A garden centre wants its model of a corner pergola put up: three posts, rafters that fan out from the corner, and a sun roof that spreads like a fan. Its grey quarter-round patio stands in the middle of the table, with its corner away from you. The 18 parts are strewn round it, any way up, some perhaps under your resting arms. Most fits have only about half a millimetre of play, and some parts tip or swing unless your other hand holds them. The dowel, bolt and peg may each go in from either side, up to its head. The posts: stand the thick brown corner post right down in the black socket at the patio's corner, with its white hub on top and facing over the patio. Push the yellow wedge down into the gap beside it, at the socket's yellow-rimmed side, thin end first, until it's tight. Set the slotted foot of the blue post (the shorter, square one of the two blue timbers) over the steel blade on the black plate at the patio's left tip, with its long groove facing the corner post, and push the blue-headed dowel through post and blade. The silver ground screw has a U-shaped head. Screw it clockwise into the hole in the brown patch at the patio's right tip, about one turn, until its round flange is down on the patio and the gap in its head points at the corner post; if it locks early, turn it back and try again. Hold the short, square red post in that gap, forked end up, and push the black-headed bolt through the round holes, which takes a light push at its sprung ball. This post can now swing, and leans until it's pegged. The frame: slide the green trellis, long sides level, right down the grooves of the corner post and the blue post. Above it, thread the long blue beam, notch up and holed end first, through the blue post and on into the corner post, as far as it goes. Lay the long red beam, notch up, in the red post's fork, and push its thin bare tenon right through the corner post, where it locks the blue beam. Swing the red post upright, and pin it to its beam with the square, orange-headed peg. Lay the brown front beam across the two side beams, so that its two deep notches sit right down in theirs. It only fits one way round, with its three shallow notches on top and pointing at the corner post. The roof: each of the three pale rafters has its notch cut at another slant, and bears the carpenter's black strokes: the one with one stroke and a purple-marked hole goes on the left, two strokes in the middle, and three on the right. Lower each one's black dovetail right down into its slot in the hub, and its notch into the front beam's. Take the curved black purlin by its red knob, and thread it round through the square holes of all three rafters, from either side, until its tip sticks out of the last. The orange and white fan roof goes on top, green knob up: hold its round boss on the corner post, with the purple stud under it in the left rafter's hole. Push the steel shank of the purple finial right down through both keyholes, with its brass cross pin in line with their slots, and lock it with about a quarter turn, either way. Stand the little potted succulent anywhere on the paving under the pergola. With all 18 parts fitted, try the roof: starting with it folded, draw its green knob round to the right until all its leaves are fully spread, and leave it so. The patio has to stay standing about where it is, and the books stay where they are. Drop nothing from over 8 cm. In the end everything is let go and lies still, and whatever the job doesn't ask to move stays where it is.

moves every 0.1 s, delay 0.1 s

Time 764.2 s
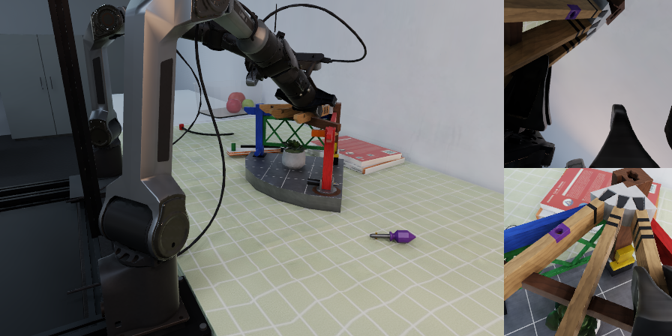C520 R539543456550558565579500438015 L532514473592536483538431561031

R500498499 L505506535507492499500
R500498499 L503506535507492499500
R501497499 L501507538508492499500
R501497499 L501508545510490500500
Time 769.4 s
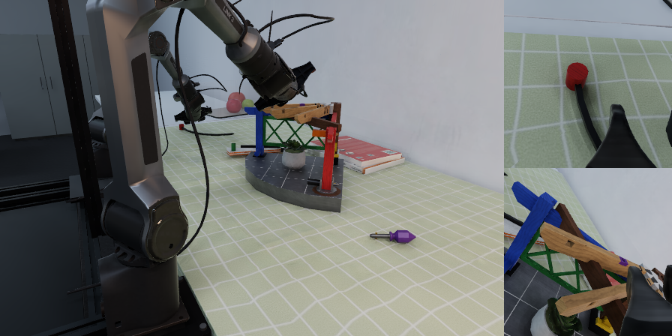C520 R521530453525522594578438494018 L443573593483549586594483529033

R500497500 L479506500498496506500
R500497500 L481505500498496506500
R500497500 L483504500499497505500
R500497500 L484504500499497504500
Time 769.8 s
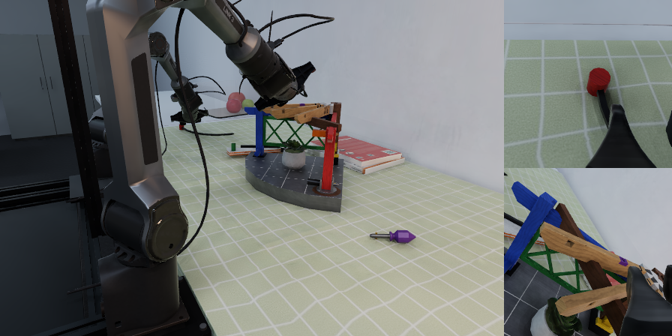C520 R521530453525522594578438494018 L438575593478549584595490531033

R500497500 L485504500499497503500
R500498500 L486503500499497503500
L487503500499497504500
L489503500500498503500
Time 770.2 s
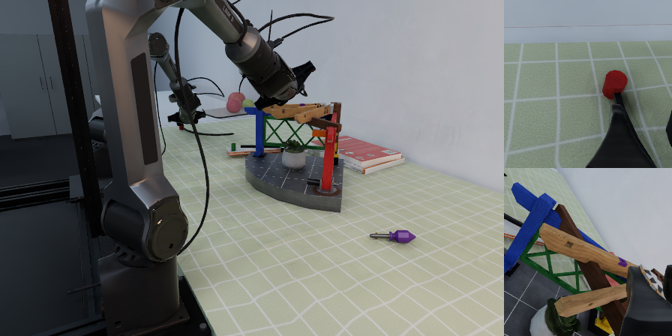C520 R521530453525522594578438494018 L435576593474548584595494532033

L491502500
L494501500
L495500501
L496500501
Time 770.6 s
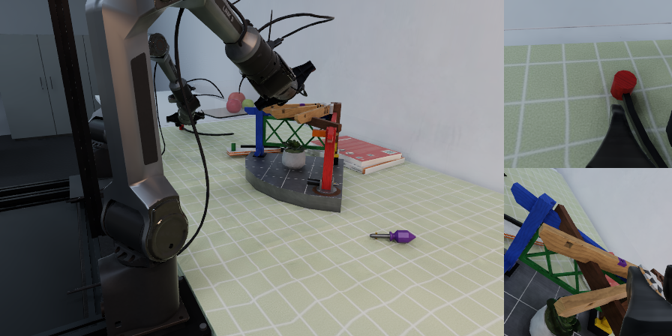C520 R521530453525522594578438494018 L434577593473548583594497533033

L496500501
L496500501
L496499501
L497499501
L498500500
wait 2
L495504509
L493508516
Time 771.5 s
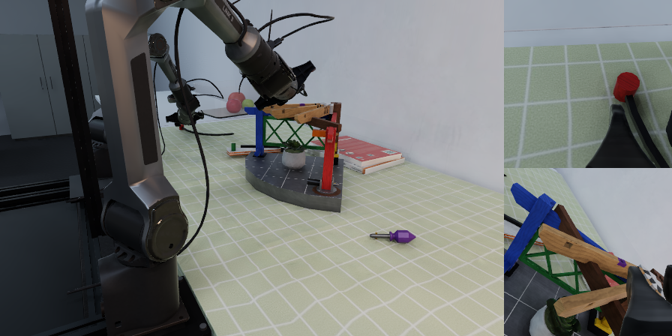C520 R521530453525522594578438494018 L433577593472548583594497533033

L493508519
L496506519
L499505516
L500504514
